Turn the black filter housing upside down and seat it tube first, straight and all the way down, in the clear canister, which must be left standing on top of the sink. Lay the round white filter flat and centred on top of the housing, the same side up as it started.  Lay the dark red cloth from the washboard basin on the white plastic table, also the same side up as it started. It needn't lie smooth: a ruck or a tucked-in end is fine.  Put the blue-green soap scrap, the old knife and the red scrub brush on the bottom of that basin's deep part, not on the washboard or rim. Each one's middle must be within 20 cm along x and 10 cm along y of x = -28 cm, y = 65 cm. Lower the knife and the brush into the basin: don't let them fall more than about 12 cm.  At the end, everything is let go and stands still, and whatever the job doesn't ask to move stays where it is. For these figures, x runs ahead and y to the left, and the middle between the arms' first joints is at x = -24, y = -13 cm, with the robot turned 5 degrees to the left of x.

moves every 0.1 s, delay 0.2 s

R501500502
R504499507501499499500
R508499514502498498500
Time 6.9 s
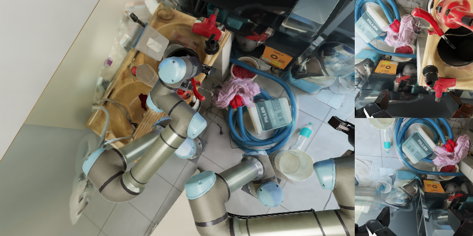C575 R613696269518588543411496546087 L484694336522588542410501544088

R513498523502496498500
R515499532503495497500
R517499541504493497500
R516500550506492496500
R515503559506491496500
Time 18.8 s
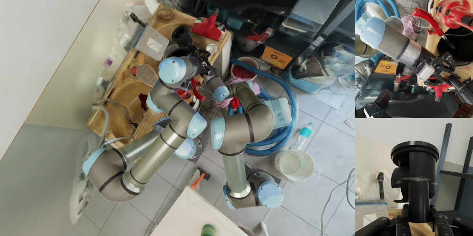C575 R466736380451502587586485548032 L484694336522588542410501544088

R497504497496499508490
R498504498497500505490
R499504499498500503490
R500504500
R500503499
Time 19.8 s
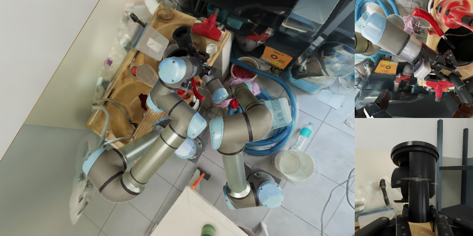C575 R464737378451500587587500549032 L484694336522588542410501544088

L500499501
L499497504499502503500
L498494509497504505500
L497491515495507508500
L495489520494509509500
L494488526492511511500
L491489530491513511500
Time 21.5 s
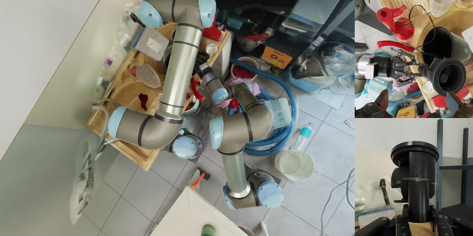C575 R464737378451501587587500549032 L467689373506600495446508584088

L464519527489511492500
L468518522491509492500
L473515517493507494500
L479512512496505495500
L487509507497503497500
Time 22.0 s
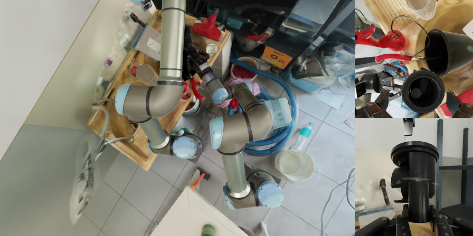C575 R464737378451501587587500549032 L449698388514595473465530589088

L494504503
hold
hold
hold
hold
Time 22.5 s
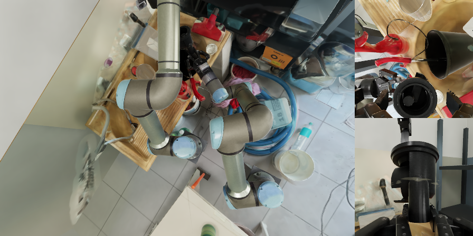C575 R464737378451501587587500549032 L445700391517594470470534589088

L501505499
L505517496500498500500
L508531491500497501500
L511539485500497501500
L510539483500498501500
L507528487
L504512493
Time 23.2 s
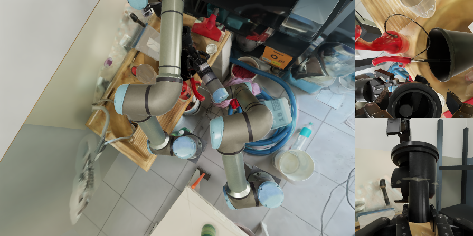C575 R464737378451501587587500549032 L448712387517594470467534588088

L501502498
hold
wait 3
L500499500500499500491
L500499500500499500491
L501499500500499500491
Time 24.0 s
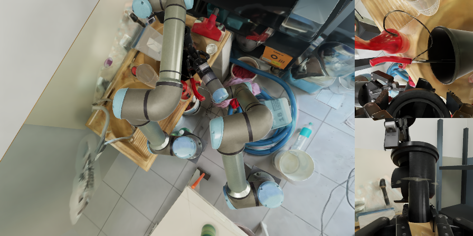C575 R464737378451501587587500549032 L449717385517594470466534588088

L500500500500500500495
hold
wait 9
R500500500500500500532
R500500500500500500532
R500500500500500500532
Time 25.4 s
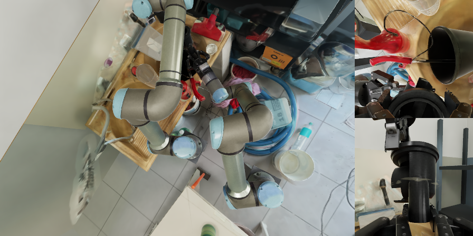C575 R464737378451501587587500549032 L449717385517594470465534587083

R500500500500500500524
R500500500500500500511
hold
hold
hold
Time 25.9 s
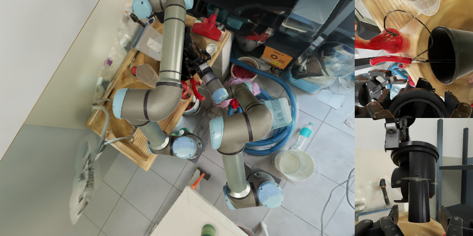C575 R464737378451501587587500549064 L449717385517594470465534587083

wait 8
R509502498
R534507492
R567512480
R593513464501501500500
R602513447
R597510433501502500500
R583504426
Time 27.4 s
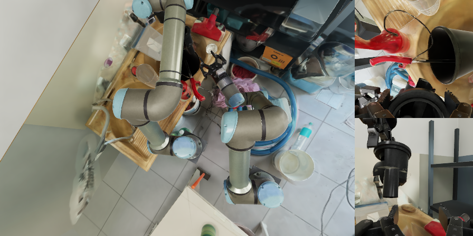C575 R484742372451501587587500549064 L449717385517594470465534587083

R564499427500502500500
R543496438
R524496459
R510497482
R502498496
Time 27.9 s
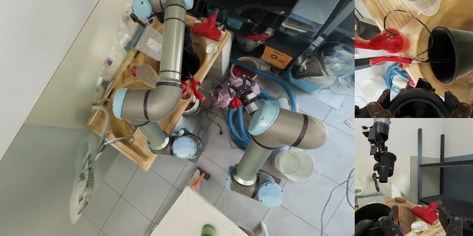C575 R520744339454501589589500546064 L449717385517594470465534587083

hold
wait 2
L499499500500499500490
L496499498500496501490
L490497495500492503490
L485496492500487505490
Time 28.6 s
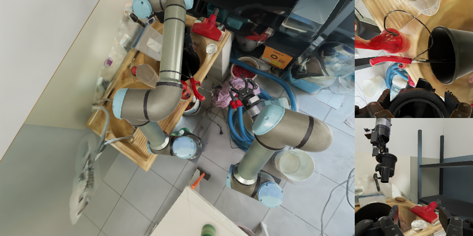C575 R522744336454500589589500546064 L449717385517594470464534587083

L480494490501483506490
L476494487501479507490
L472493484501476508490
L470492482501473509490
L468492480502471509490
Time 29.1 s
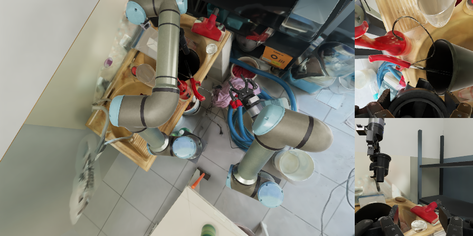C575 R522744336454500589589500546064 L442716381516595474445531578083

L467492478502469509490
L465493475502467509490
L466493474502466509490
L466494472502465509490
L467495472503466508490
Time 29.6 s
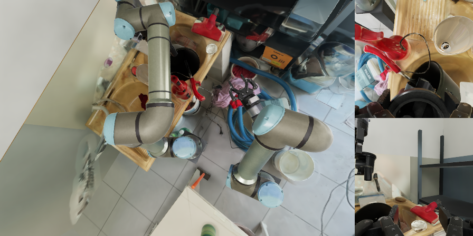C575 R522744336454500589589500546064 L426712371512598483410518539083

L468496472503466507490
L470496472503467507490
L472497472503467506490
L475498473503470506490
L478498475503472505490
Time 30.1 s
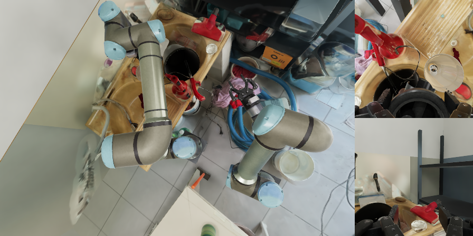C575 R522744336454500589589500546064 L412711360507599491401506492083

L481499478503475504490
L483499480503478503490
L487500484503483503490
L490499488502488502490
L494500493501493501490
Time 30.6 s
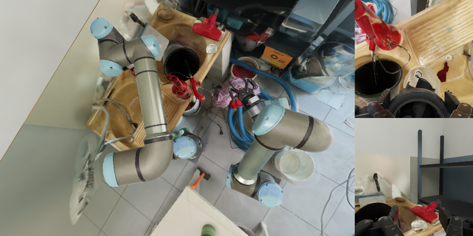C575 R522744336454500589589500546064 L402710348501600498414500448083

L497499497500497500490
hold
hold
hold
hold
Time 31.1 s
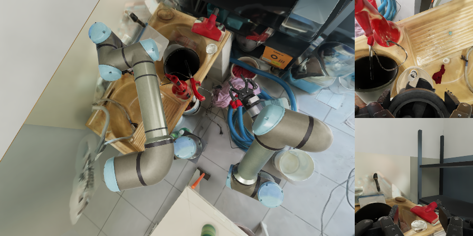C575 R522744336454500589589500546064 L399710346500600499419500441083

L500506500
L500512500
L500517500
L501516500
L501516500
L501516500
L500512500
L500512500
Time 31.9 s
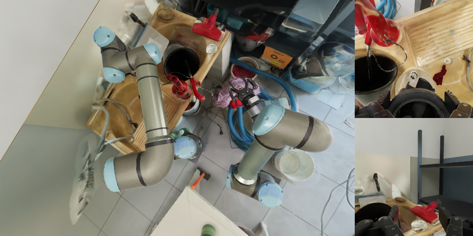C575 R522744336454500589589500546064 L400717346500600499419500441083

L500514500
L500517500
L500517500
L500517500
L500518500
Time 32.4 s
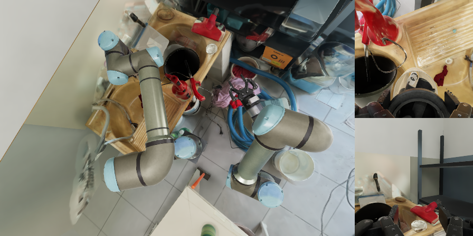C575 R522744336454500589589500546064 L400723346500600500419500441083

L500514500
L500513500
L500514500
L500517500
L500517500
